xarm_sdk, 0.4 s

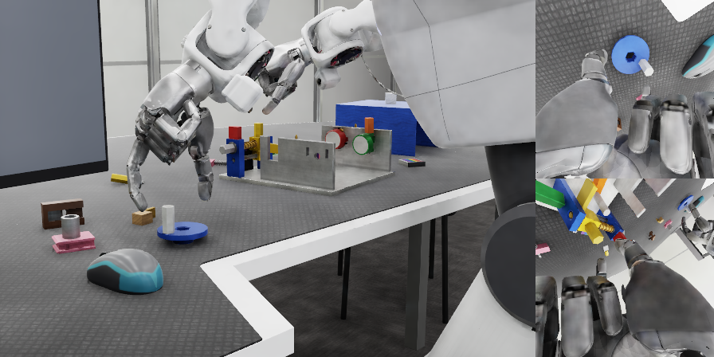R 488 3 131, -5 50 -87, -100 -9 0, 30, tips -52 -77 196, -49 -115 196, -28 -79 94, -8 -80 88, 11 -86 81. L 254 396 60, -34 6 -94, 16 99 0, 79, tips -61 55 193, -61 149 193, -26 85 90, -5 87 85, 13 92 75. Camera -397 926 251, 67 -72 -20, -73 -68 0
right.set_servo_cartesian([487.7, 2.7, 131.3, 180.0, 30.0, -84.7])
right.set_gripper_position(265)
right.move_thumb(-52.1, -77.1, 196.1)
right.move_index(-49.2, -114.8, 196.0)
right.move_middle(-28.1, -78.8, 94.2)
right.move_ring(-7.5, -80.3, 88.3)
right.move_little(11.3, -86.3, 80.9)
left.set_servo_cartesian([253.6, 395.9, 59.7, 179.9, -20.5, 170.7])
left.set_gripper_position(698)
left.move_thumb(-60.8, 54.7, 192.6)
left.move_index(-61.1, 149.2, 193.1)
left.move_middle(-26.5, 84.6, 90.3)
left.move_ring(-5.0, 87.1, 84.7)
left.move_little(12.7, 92.3, 75.1)

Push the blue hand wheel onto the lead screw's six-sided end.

right.set_servo_cartesian([487.5, 2.9, 131.1, 179.9, 29.9, -84.7])
right.set_gripper_position(274)
right.move_thumb(-52.0, -77.4, 196.0)
right.move_index(-49.2, -114.7, 195.9)
right.move_middle(-28.1, -78.7, 94.4)
left.set_servo_cartesian([251.2, 396.0, 52.5, 179.9, -20.2, 170.6])
left.set_gripper_position(719)
left.move_thumb(-60.6, 55.3, 192.7)
left.move_index(-60.7, 148.3, 193.2)
